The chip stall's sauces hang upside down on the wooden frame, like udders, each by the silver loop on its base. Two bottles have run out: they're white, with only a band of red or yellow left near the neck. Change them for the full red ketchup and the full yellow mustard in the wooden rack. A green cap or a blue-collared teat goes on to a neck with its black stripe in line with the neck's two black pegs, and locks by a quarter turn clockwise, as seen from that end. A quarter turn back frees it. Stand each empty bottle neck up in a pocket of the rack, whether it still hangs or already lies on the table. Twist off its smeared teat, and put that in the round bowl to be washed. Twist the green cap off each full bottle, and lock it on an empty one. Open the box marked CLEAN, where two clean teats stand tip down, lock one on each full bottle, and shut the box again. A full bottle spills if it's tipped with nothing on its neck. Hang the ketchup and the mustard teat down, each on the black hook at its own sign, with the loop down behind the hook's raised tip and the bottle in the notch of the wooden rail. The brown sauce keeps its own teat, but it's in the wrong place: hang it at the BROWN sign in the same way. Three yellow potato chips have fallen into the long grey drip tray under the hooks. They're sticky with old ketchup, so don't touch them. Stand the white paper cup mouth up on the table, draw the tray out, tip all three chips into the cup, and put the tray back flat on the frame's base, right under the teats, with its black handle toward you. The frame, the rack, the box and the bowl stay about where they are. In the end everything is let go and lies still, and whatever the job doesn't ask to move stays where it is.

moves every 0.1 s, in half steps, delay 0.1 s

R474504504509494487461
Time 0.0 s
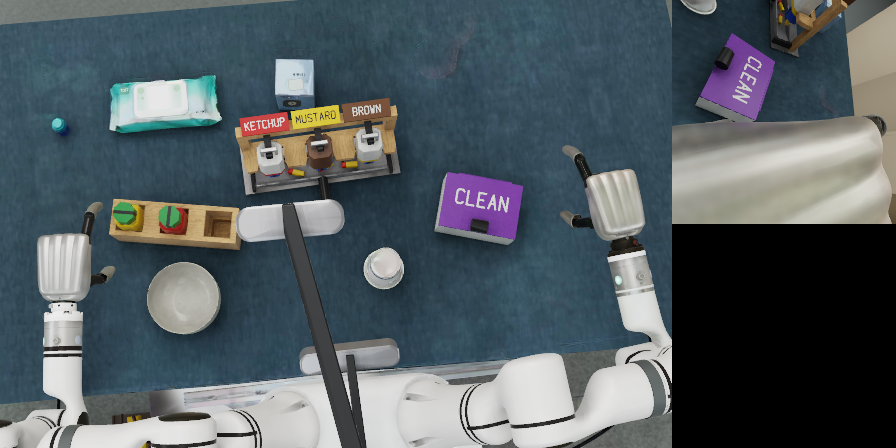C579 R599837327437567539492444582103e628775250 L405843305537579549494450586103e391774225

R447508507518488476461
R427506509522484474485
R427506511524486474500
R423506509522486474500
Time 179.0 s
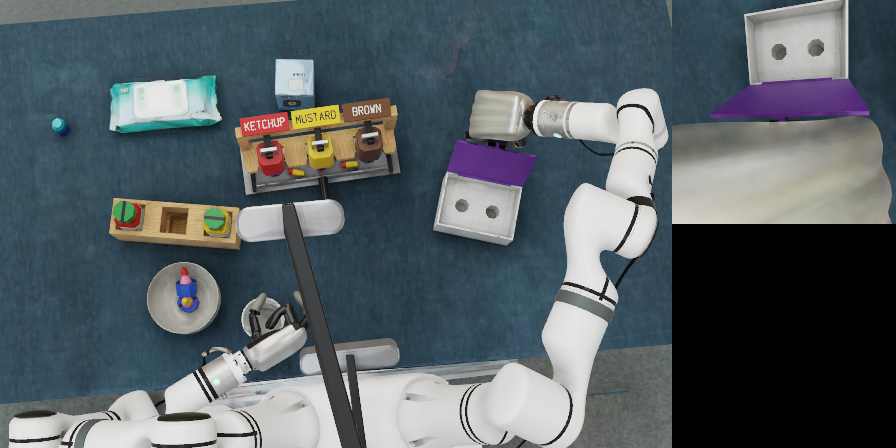C579 R574854351514594470406523526031e593762296 L479862287494555583600502506047e398796228

R499496492 L518502540494498499500
R497492484496500500490 L523508554490498501500
R496490478 L530504569488496499500
R497494486 L518504540492498499500
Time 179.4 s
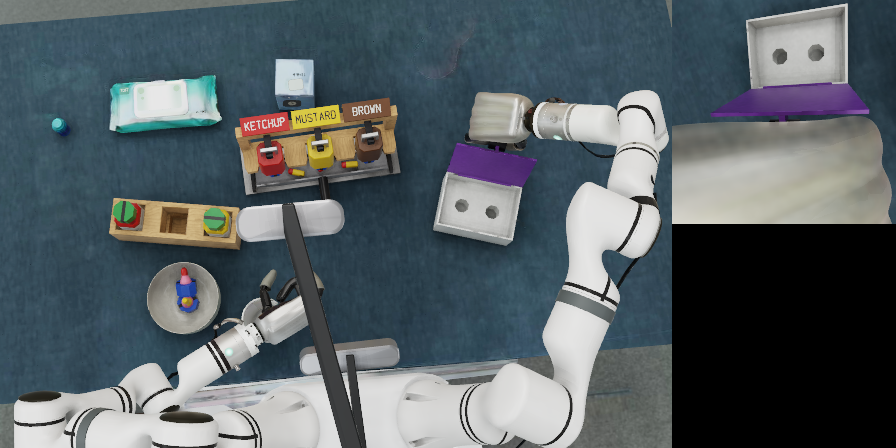C579 R573852348514594468406523526031e593759296 L483864297493561579600502508047e400797235

R495494484496500500490 L518504540492498497500
R496494478494500499490 L523512554488498499500
R495492471 L528510569488498499500
R498496482 L518506540494498499500
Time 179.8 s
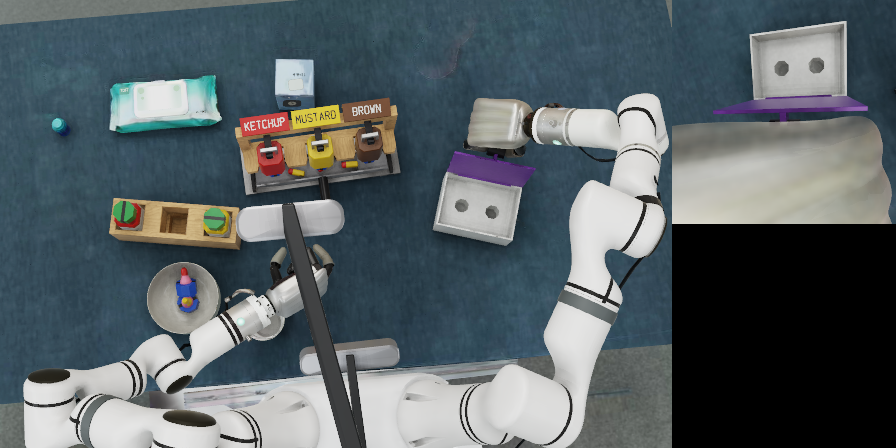C579 R572851344514593466406523526031e593755295 L488866307492567574600501509047e402799243

R496498478496500502490 L518508540492498499500
R495498469494500501490 L523518552486498499500e525500556
R493498463492500501490 L528514567486498497500
R496500478 L519508538492500497500
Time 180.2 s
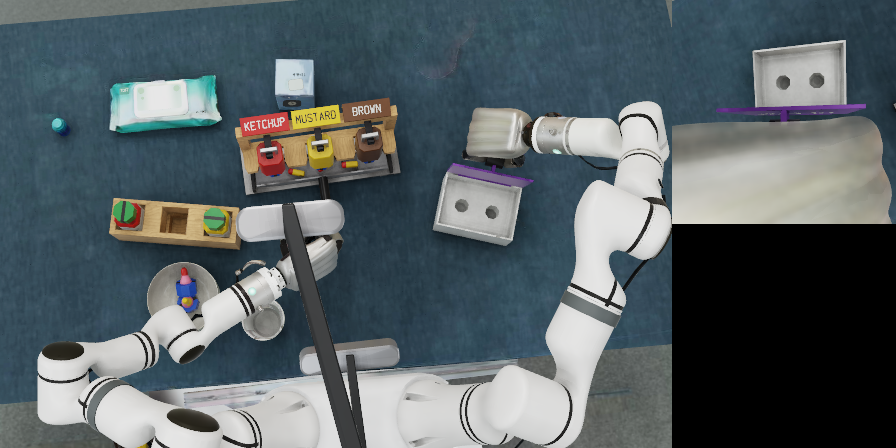C579 R571850339513592463406523525031e593751294 L492869317492574567599501511047e407799252

R496504476496500500490 L519512538492500499500
R493508465494500499490 L524526550482498498500
R492510459492500501490 L527522559482498496500
R492518457492500501490 L524528550480498496500
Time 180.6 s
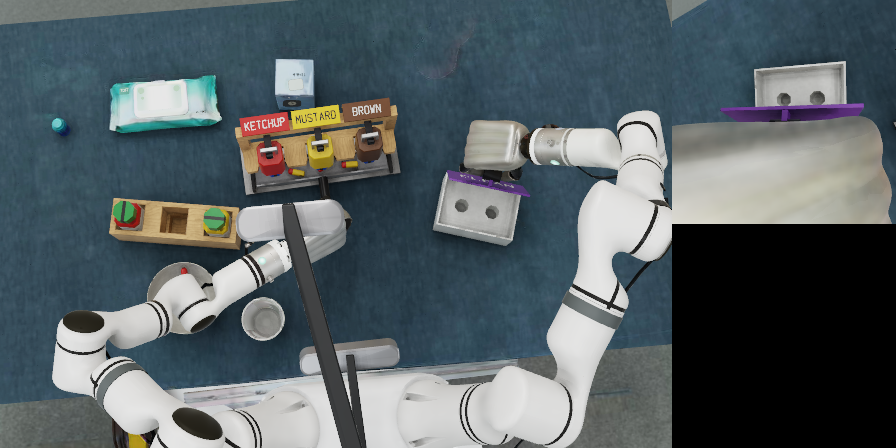C579 R570851333512590459406523524031e593749293 L495873326493581558599500513047e414798263

R490524451492500501490 L520536544476498496500
R490532451490500501490e514506495 L514520525486500499500
R494536457490500501490e514514497 L509502509
R495540463492500501490 L504500498
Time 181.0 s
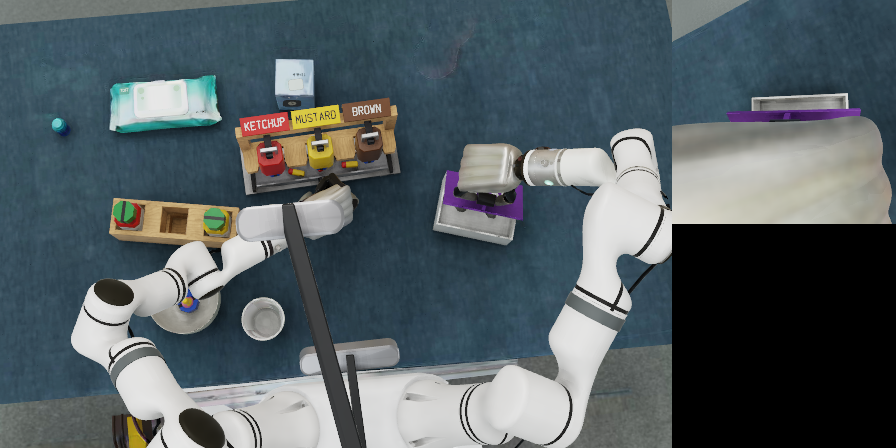C579 R567856323511588453405523522031e595749293 L498878332493587549599500514047e421795272

R495540469492500499490
R498528482
R499524488496502500490
R501524490496502502490
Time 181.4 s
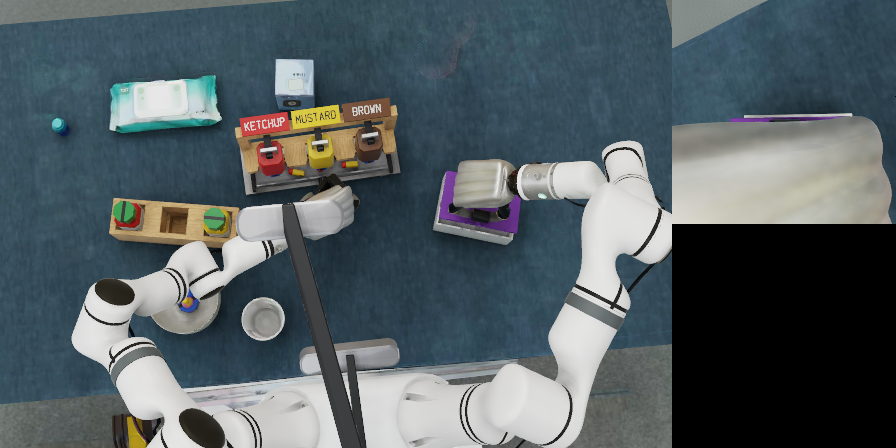C579 R566862318510586449405524521031e595753293 L498878332493587549599500514047e421796272

R501524490
R501516494498500500490
R500514496
R500514496496500500490
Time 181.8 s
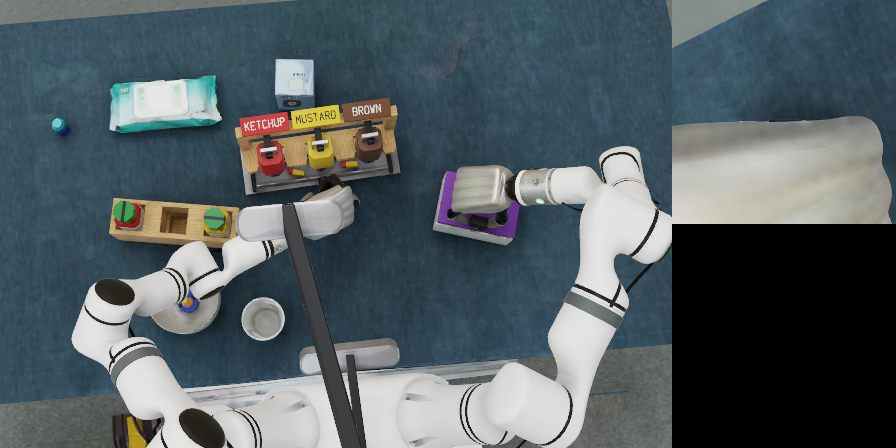C579 R566866317510585448405524521031e596757294 L498878332493587549599500514047e421796272

R502516496
R502514498
R502514498
R502510498
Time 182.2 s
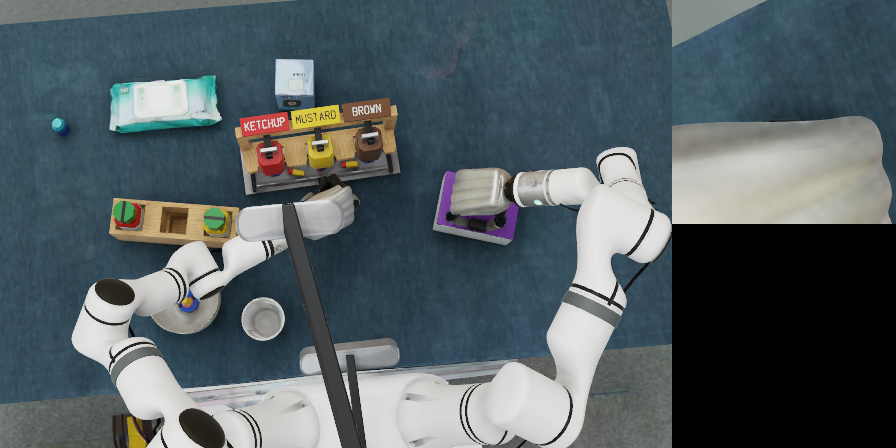C579 R566868316509584446405524520031e595759294 L498878332493587549599500514047e421795272

R502506500
R502504500
R502504500
R502504500
R502504500
R502504500
R502504500
R502504500
R502504500
R502504500
R502504500
R502504500
R502504500
R502504500498500500532 L499518510
R502504500498500500532 L496536522
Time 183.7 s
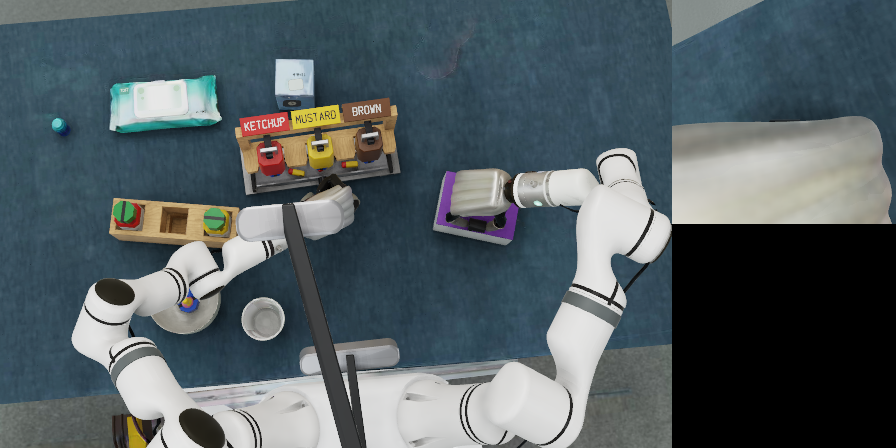C579 R566869316510584446405524520036e595759294 L498879333493587549599499515047e423796272

R499492506500500500520 L500536518
R497478514500500500505 L505528512
R494462526 L505518507
R495454532 L504510500
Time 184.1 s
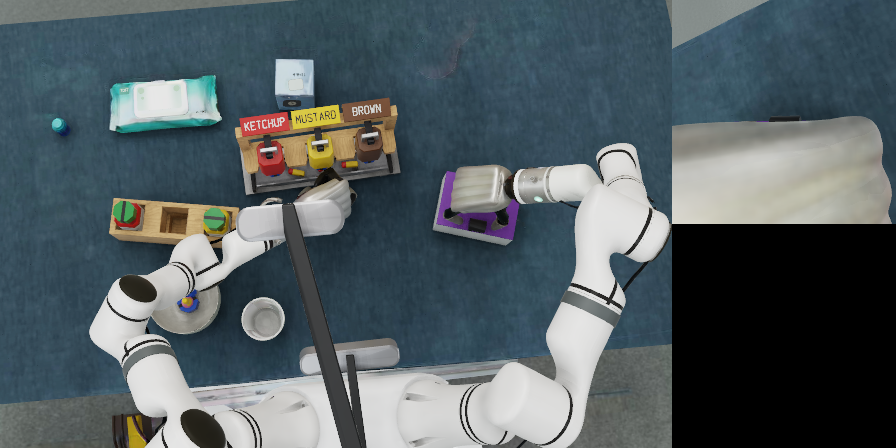C579 R566865318509583445405524520052e595758294 L497885337493587549599500514047e428799274

R498470522 L504504498500502500460
R499490508 L502502500500502500460
L502500498502500500487
L502500498502500500487
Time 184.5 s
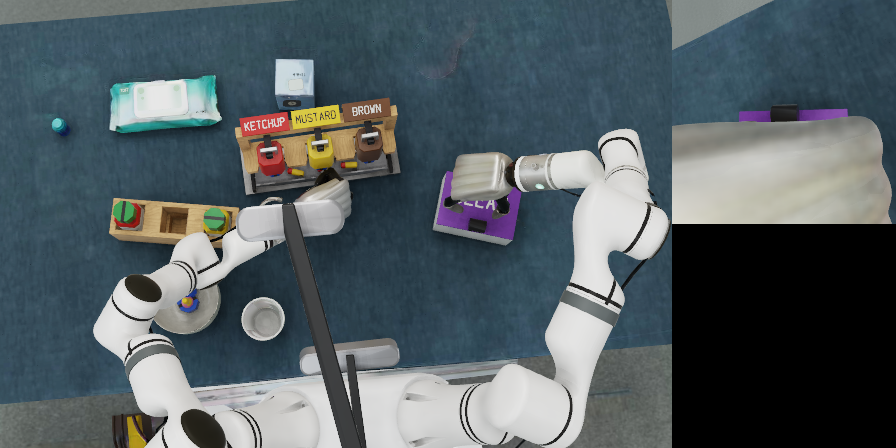C579 R565862321510584446405524520052e593756295 L497885337493586550599500514017e429800274

L502502498498500500487
hold
L502496500
L500494500
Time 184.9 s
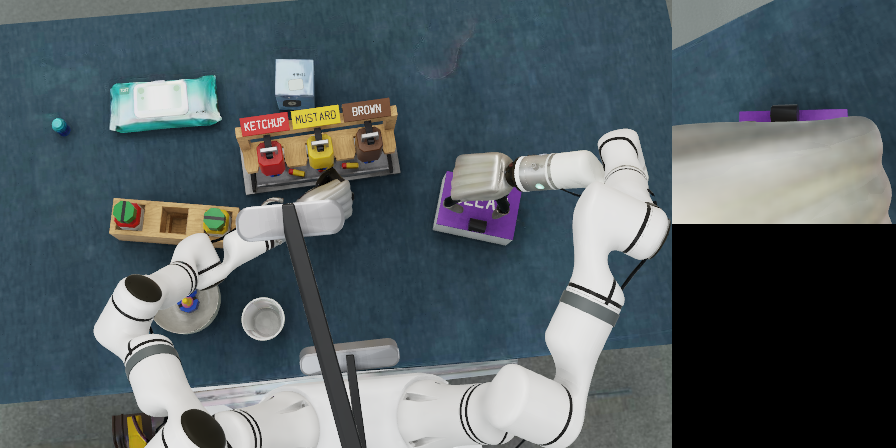C579 R565861321510584446405524520052e593756295 L497885336493587549599500514017e428800273

L501494488
L502496478
L504500458
L505500446
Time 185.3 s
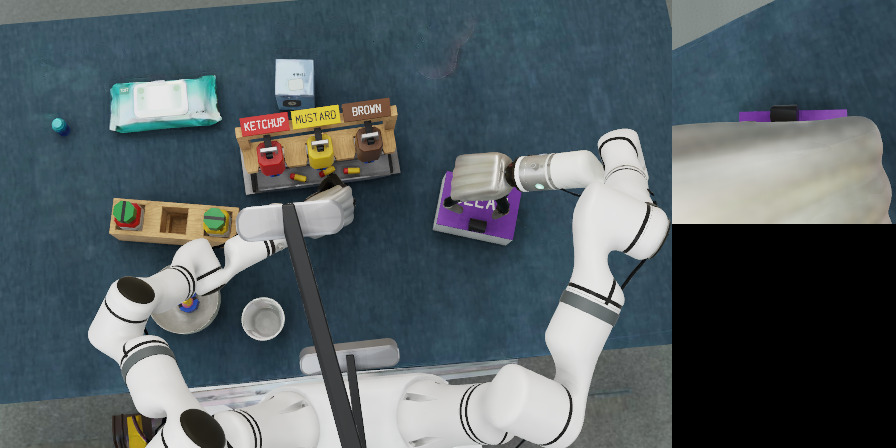C579 R565861321510584446405524520052e593756295 L498884332493586550599500513017e425800271

L506502438
L505500440
L502472458500510502490
L498444474501522506490
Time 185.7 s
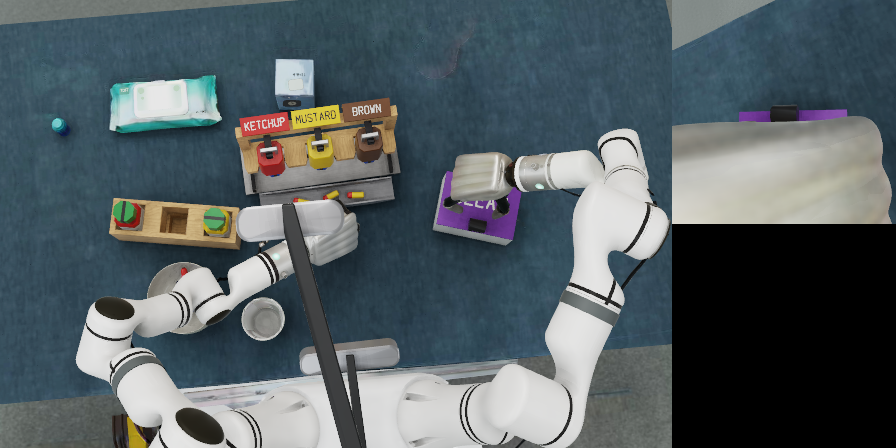C579 R565861321510584446405524520052e593756295 L500883319495587549599500510017e419799267

L493442491505522509490
L485448485503522508490
L474444480503526510490
L475448486503524508490
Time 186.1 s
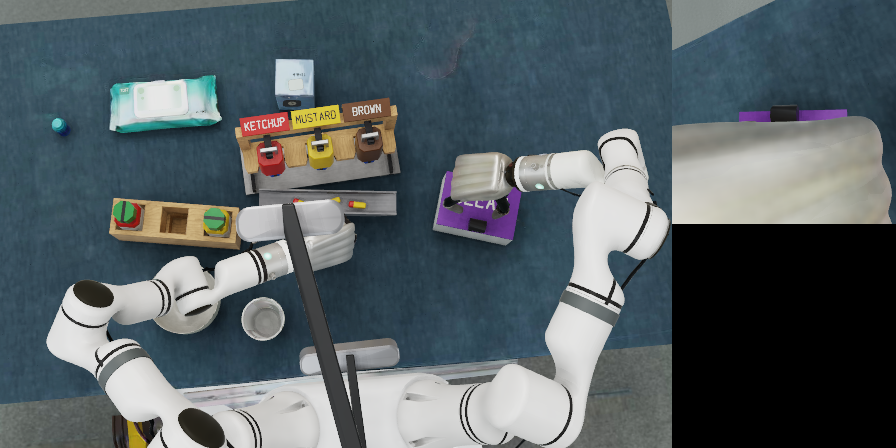C579 R565861321510584446405524520052e593756295 L497871316498586551600506493017e415785271

L469452483503524506490
L460452478505526507490
L461458482505522507490
L457464482503522506490
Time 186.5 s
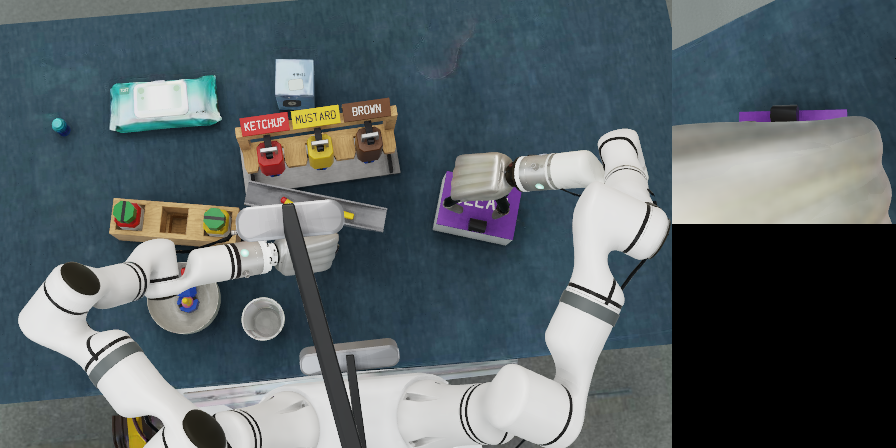C579 R565861321510584446405524520052e593756295 L490862312502585552597511478017e414769275

L448464477503524506490
L451470484503522506490
L449476481502522504490
L442478479504524504490
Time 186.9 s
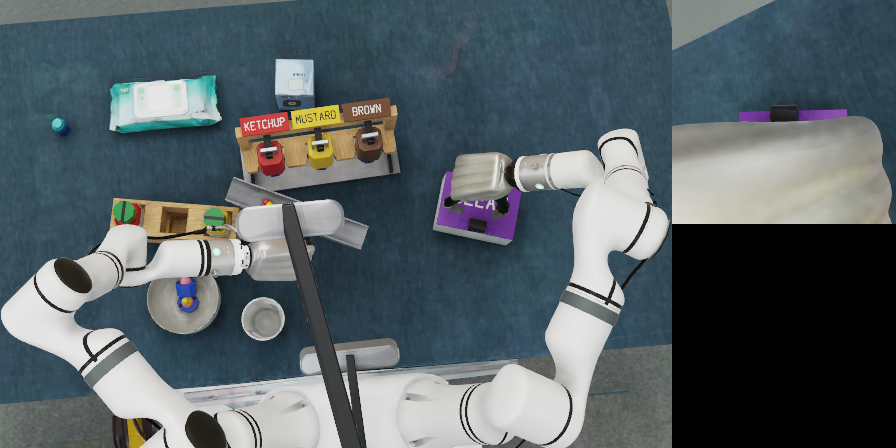C579 R565861321510584446405524520052e593756295 L480856308507585552592514463017e413760274

L445484481504520504490
L447488481502520504490
L440490478502524504490
L444492481502520504490
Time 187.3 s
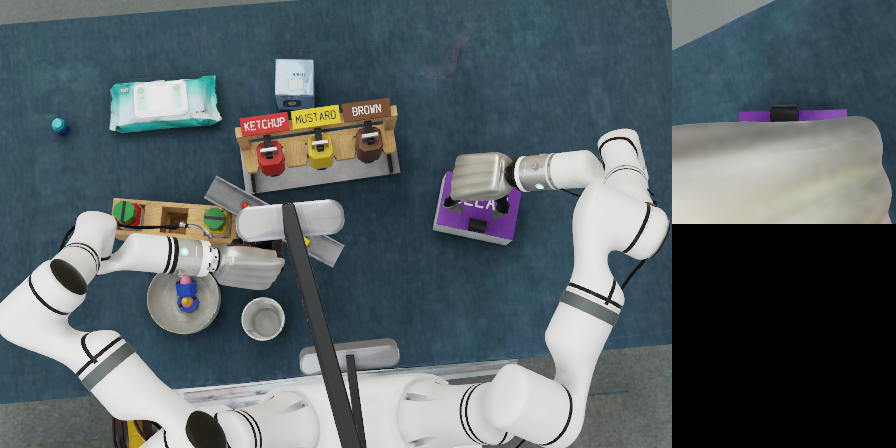C579 R565861321510584446405524520052e593756295 L467853304513584552585519450017e413757273

L444498479502520504490
L438500478502522504490
L444504477502520504490
L450506477500520502490
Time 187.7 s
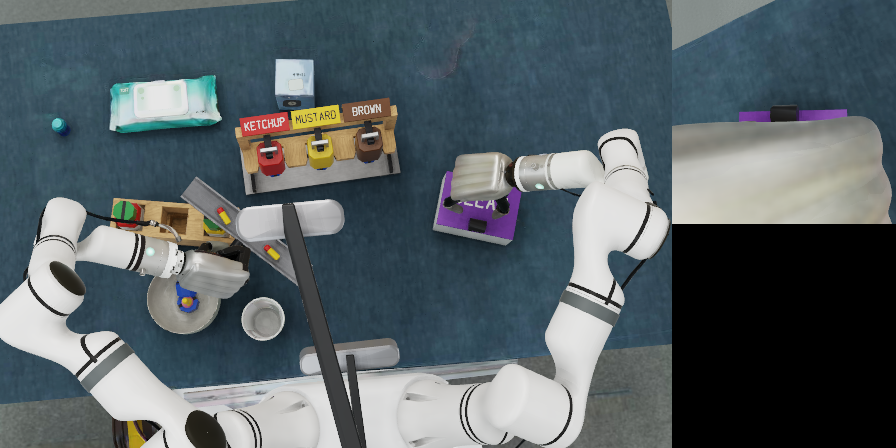C579 R565861321510584446405524520052e593756295 L455853301517584552576522439017e412760273

L452508480500520502490
L456510480500518502490
L469508483500514502490
L475508486500512502490e511522509
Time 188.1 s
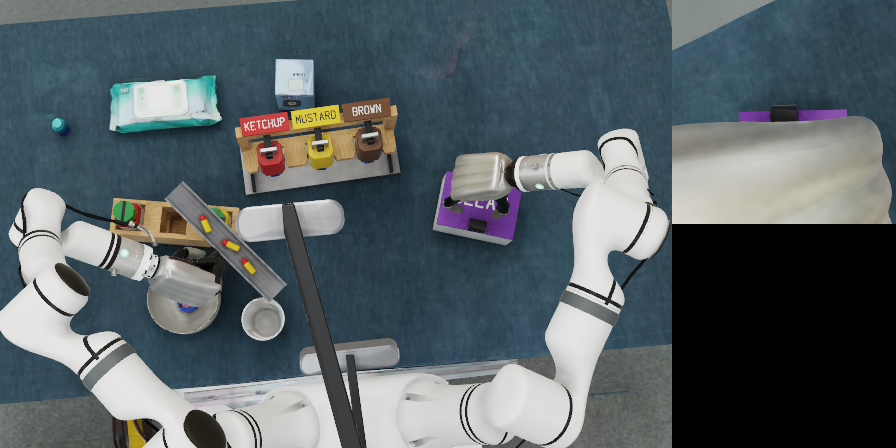C579 R565861321510584446405524520052e593756295 L446854298521584550568524430017e412765274

L479506490502510500490e513522511
L483504492500508500490
L487504493500508500490
L489504493500506500490
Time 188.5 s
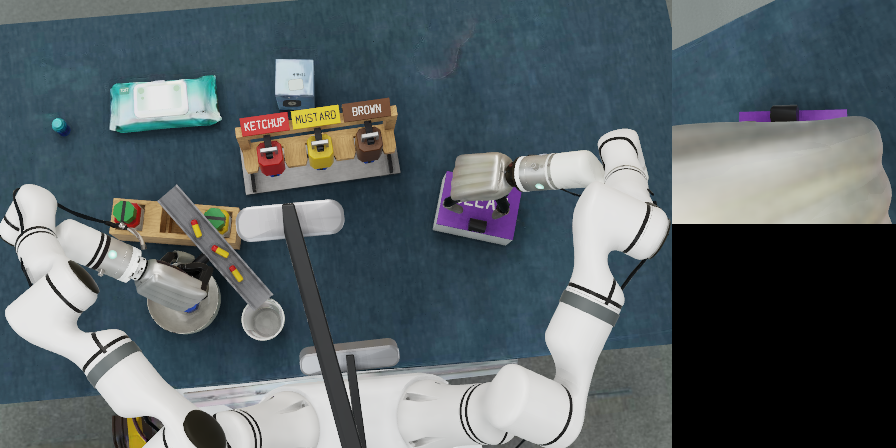C579 R565861321510584446405524520052e593756295 L442855296524584549563526426017e413769275

L489506493500506500490
L489504493
L491504491500506500490
L492504495
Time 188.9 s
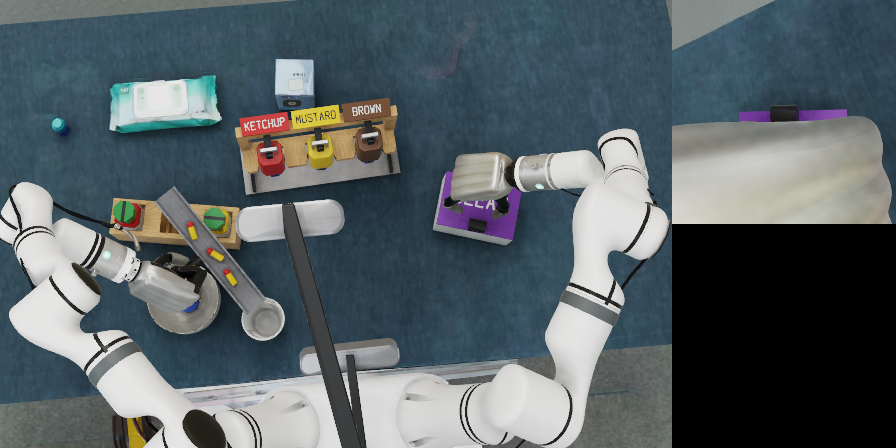C579 R565861321510584446405524520052e593756295 L439856295525584549560526424017e413772274

L498502498
L500502496
hold
hold
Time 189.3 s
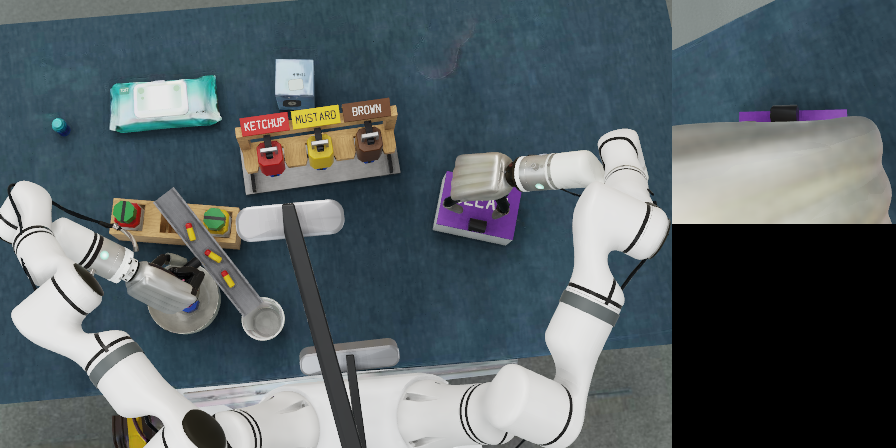C579 R565861321510584446405524520052e593756295 L439856295526584548559526424017e413771274

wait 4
L504498500502500504490
L508494501505500509490
L504488504509500509490
L500488504509500509490
L498488502507500507490
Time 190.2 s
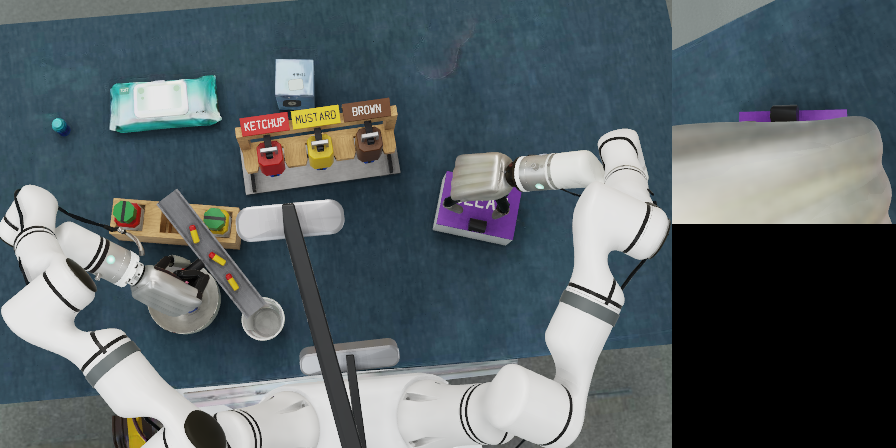C579 R565861321510584446405524520052e593756295 L440855294522583552558532425017e414762275

L500488502509500507490e516454505
L500490500509500509490e518454506
L500488502509498509490
L502488502509500507490
